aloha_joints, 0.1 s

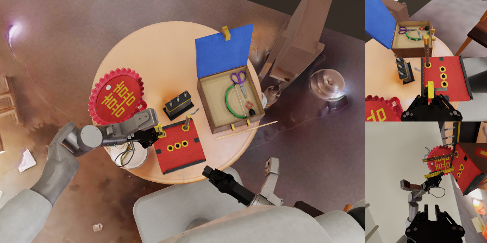R joints -54 27 -22 -107 98 5 36, 190 -64 270, 81 59 -7, -21 18 -96, 17. L joints -44 40 81 -82 -24 7 -42, 361 24 184, -5 -71 -70, -100 7 0, 7. Camera 141 28 1176, 22 -8 -97, -35 -94 0
[-0.774, 0.705, 1.420, -1.435, -0.426, 0.126, -0.730, 0.10, -0.937, 0.477, -0.382, -1.865, 1.706, 0.084, 0.620, 0.24]

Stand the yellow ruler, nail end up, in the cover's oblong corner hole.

[-0.768, 0.695, 1.424, -1.415, -0.422, 0.114, -0.727, 0.04, -0.937, 0.477, -0.382, -1.865, 1.706, 0.084, 0.620, 0.25]
